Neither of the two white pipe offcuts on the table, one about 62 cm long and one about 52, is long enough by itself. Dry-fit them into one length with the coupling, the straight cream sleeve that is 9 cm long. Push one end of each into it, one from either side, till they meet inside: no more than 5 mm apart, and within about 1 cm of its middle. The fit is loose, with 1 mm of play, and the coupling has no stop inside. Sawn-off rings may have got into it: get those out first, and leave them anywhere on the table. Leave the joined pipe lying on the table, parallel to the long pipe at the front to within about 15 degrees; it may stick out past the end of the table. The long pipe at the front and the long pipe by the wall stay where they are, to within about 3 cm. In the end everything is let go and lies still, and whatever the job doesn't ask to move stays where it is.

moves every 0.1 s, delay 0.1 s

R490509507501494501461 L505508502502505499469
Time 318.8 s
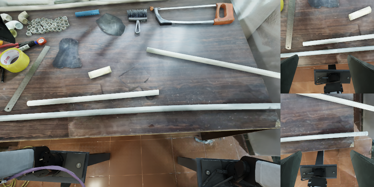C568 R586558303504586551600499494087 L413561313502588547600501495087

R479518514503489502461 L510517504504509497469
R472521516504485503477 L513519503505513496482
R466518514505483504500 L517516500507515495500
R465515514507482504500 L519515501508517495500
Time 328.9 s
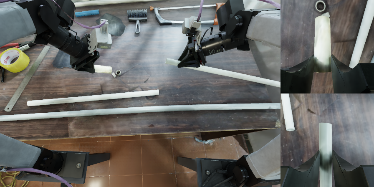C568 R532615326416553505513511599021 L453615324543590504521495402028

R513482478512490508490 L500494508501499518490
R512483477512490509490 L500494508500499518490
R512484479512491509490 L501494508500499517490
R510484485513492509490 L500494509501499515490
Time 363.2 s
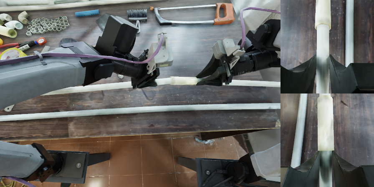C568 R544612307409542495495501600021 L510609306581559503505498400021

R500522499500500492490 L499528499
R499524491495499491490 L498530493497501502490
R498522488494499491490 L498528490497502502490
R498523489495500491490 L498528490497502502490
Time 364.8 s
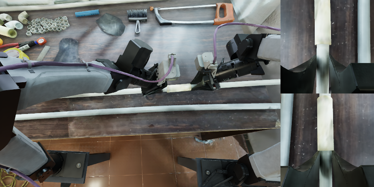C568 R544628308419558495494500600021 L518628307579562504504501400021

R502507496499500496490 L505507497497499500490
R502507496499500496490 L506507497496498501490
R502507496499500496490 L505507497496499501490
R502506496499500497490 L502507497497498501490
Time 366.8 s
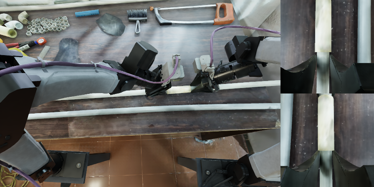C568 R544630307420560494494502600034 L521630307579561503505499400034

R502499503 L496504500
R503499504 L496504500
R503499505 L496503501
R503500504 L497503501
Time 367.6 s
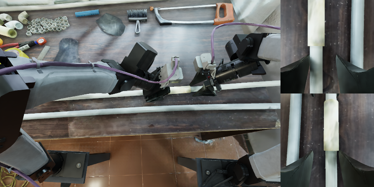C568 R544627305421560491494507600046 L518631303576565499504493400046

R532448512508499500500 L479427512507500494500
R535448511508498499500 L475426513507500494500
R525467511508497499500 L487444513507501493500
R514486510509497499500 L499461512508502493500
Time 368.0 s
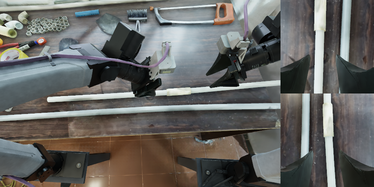C568 R554606306420559494497507600046 L508613303575566500507493400046

R505499504505497499500 L504479508505503495500
R503501501502498499500 L503485506504502496500
R503500501 L504484507504502496500
R503500501 L504485508504501496500
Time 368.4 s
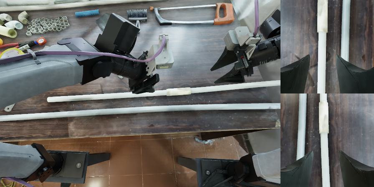C568 R555605308420560495495502600046 L508609304576565501505495400046

R503500501 L503486508504501496500
R502500502 L502490505502500498500
L501493503
L501494501
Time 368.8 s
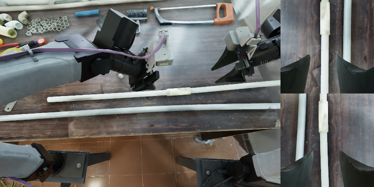C568 R556604308421561495494500600046 L509607305578563502505497400046

L500497500
hold
hold
hold
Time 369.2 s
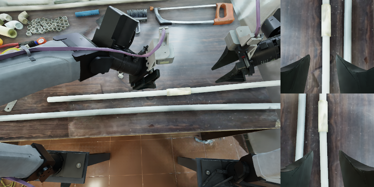C568 R556604308421561495494500600046 L509605306578562502505498400046

hold
hold
hold
hold
hold
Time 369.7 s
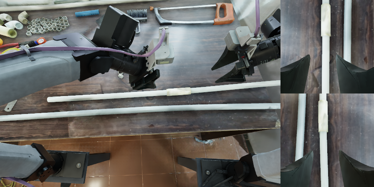C568 R556604308421561495494501600046 L509605306578562502505498400046

hold
hold
hold
hold
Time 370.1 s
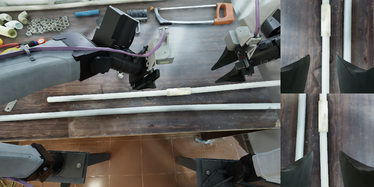C568 R556605308421561495494501600046 L509605306578562502505498400046

hold
hold
hold
hold
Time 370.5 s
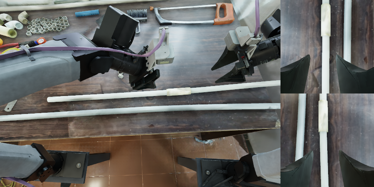C568 R556605308421561495494501600046 L509605306578562502505498400046

done
